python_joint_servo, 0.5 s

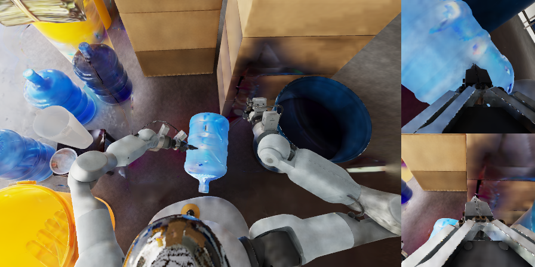R joints -86 3 55 136 108 -17 55, 507 -338 632, 88 -11 -46, -12 -99 0, 0. L joints -14 -74 98 -57 -100 8 47, 440 -103 265, -21 -82 -54, -77 -20 60, 0. Camera 141 -37 1352, 33 -9 -94, -22 -98 2
right.servo_j([-1.507, 0.047, 0.967, 2.375, 1.882, -0.289, 0.953])
right.gripper.move(0.000)
left.servo_j([-0.246, -1.283, 1.718, -0.997, -1.752, 0.147, 0.825])
left.gripper.move(0.000)

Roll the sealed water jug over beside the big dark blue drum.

left.servo_j([-0.226, -1.303, 1.664, -1.045, -1.726, 0.182, 0.759])
